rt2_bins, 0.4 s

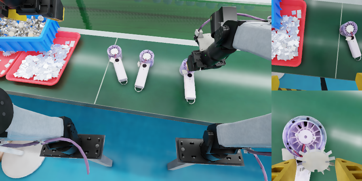R 302 -221 85, 37 4 -93, 17 -98 2, 45. L 278 277 305, 45 1 -89, 0 -100 -1, 90. Camera -90 -3 549, 51 4 -86, 4 -100 -2

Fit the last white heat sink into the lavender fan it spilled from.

0 130 136 123 131 122 116 151 128 128 128 128 128 128 9
